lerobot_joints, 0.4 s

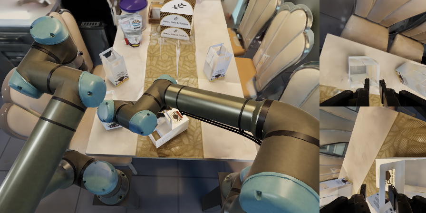R joints 146 -82 104 -90 -133 32, 285 50 217, 41 -61 -68, -38 57 -73, 41. L joints 71 -127 113 -89 -82 57, 323 361 361, 26 8 -96, 93 26 27, 19. Camera -146 49 942, 53 3 -85, 3 -100 -2
{"right_j1.pos": 146.2, "right_j2.pos": -81.7, "right_j3.pos": 103.6, "right_j4.pos": -89.9, "right_j5.pos": -133.1, "right_j6.pos": 32.2, "right_grip.pos": 46, "left_j1.pos": 71.0, "left_j2.pos": -126.8, "left_j3.pos": 112.8, "left_j4.pos": -89.3, "left_j5.pos": -81.5, "left_j6.pos": 57.0, "left_grip.pos": 22}

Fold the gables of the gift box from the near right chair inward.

{"right_j1.pos": 144.7, "right_j2.pos": -81.8, "right_j3.pos": 106.9, "right_j4.pos": -94.3, "right_j5.pos": -133.7, "right_j6.pos": 30.3, "right_grip.pos": 46, "left_j1.pos": 71.0, "left_j2.pos": -126.8, "left_j3.pos": 112.8, "left_j4.pos": -89.3, "left_j5.pos": -81.5, "left_j6.pos": 57.0, "left_grip.pos": 23}
